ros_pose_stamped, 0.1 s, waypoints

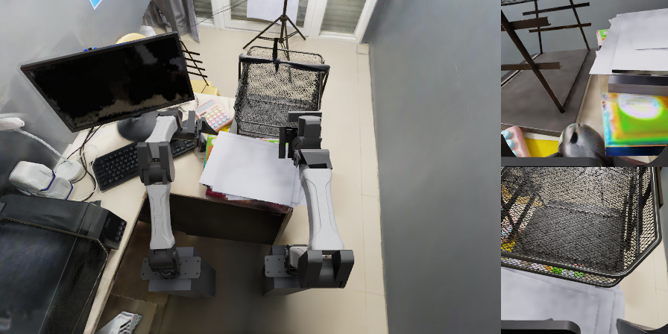R 334 -213 217, 73 0 -68, 0 -100 0, 74. L 497 77 27, 2 -97 -25, -99 1 -13, 60. Camera -121 -48 984, 46 -2 -89, -2 -100 1
right_pose: {position: {x: 0.3342, y: -0.2128, z: 0.2171}, orientation: {x: 0.917, y: 0.001, z: 0.399, w: 0.001}}
right_gripper: {position: 0.0740}
left_pose: {position: {x: 0.4973, y: 0.0767, z: 0.0265}, orientation: {x: 0.526, y: -0.589, z: 0.468, w: 0.397}}
left_gripper: {position: 0.0597}

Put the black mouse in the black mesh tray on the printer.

right_pose: {position: {x: 0.3341, y: -0.2128, z: 0.2169}, orientation: {x: 0.917, y: 0.001, z: 0.398, w: 0.001}}
left_pose: {position: {x: 0.4997, y: 0.1040, z: 0.0587}, orientation: {x: 0.530, y: -0.586, z: 0.472, w: 0.392}}
left_gripper: {position: 0.0192}
